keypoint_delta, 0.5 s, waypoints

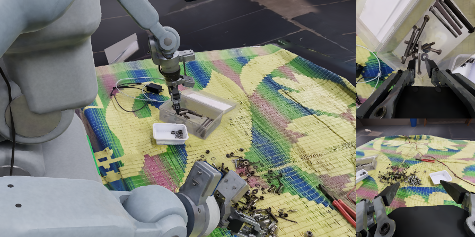R 142 575 470, 61 59 53, 65 2 -76, 101. L -7 758 1102, 12 99 4, 20 1 -98, 23. Camera 809, 0 59 81, 100 0 0

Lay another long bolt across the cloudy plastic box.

L499515501495500524504500479
